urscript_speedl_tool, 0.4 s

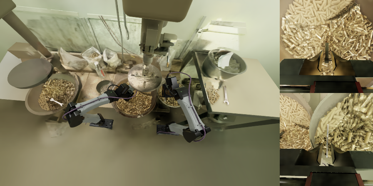R 245 686 349, 0 84 55, 100 0 -1, 30. L -53 785 362, 53 73 42, 66 -4 -75, 31. Camera 939, 4 89 46, 100 -5 0

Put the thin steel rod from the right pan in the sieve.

speedl(in_tool([0.001, -0.001, -0.001, 0.00, 0.00, 0.00]), a=5) # right
rq_move(169) # right
speedl(in_tool([-0.003, 0.000, 0.000, 0.00, -0.01, 0.00]), a=5) # left
rq_move(166) # left
